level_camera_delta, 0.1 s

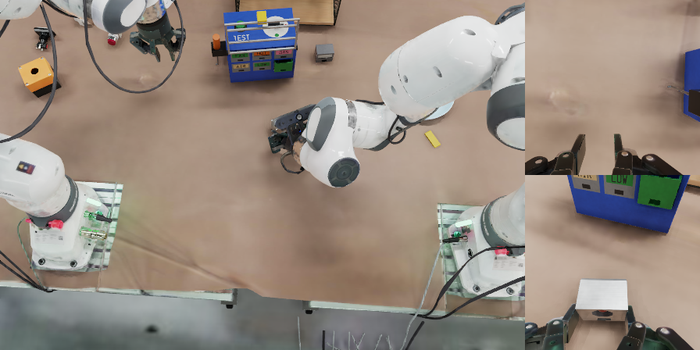R 59 1040 500, -28 72 63, 91 0 41, 51. L -252 918 655, 0 100 0, 100 0 9, 29. Camera 1061, 0 94 34, 100 0 0

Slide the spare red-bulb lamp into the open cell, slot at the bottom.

R503499499500500500461 L500500500500500500501
